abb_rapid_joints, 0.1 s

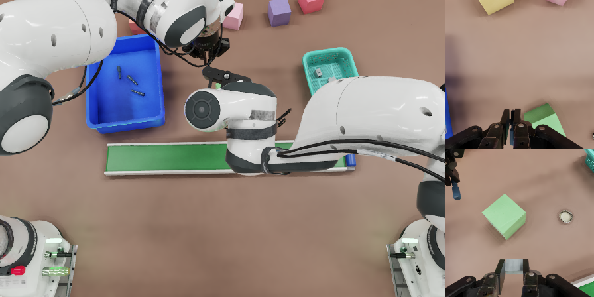R joints 79 27 -18 -112 -28 140 103, 356 6 113, 42 -11 -90, -29 -96 -2, 23. L joints -48 33 5 -95 0 132 -46, 517 59 126, 6 -1 -100, 4 -100 1, 7. Camera -86 0 1038, 34 2 -94, 0 -100 -2
T_ROB_R: MoveAbsJ [79.4,27.3,-18.4,-111.7,-28.1,139.9,103.1], vmax, fine, tool0;
T_ROB_R: g_MoveTo 22.9;
T_ROB_L: MoveAbsJ [-47.6,33.5,4.5,-95.1,-0.4,132.4,-45.8], vmax, fine, tool0;
T_ROB_L: g_MoveTo 7.5;

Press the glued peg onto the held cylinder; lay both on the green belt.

T_ROB_R: MoveAbsJ [68.2,24.4,-9.8,-110.8,-3.7,135.5,92.6], vmax, fine, tool0;
T_ROB_R: g_MoveTo 0.0;
T_ROB_L: MoveAbsJ [-47.5,29.1,4.7,-99.7,-0.2,131.6,-45.5], vmax, fine, tool0;
T_ROB_L: g_MoveTo 0.1;
